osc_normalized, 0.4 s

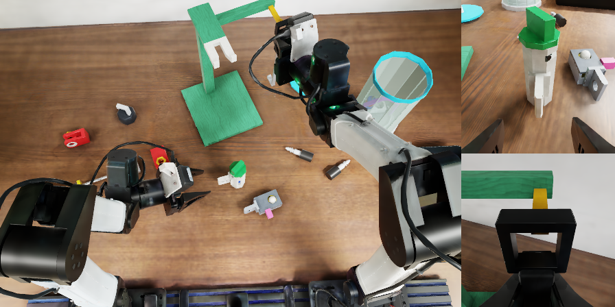R 511 -114 223, 90 34 -26, 36 -93 0, 18. L 253 69 65, 25 -91 -34, -96 -27 1, 49. Camera -1 5 890, 36 0 -93, -4 -100 -1

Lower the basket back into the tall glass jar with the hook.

[0.028, 0.003, -0.005, 0.001, 0.001, 0.000, 1.00, 0.000, 0.000, 0.000, 0.000, 0.000, 0.000, -0.06]
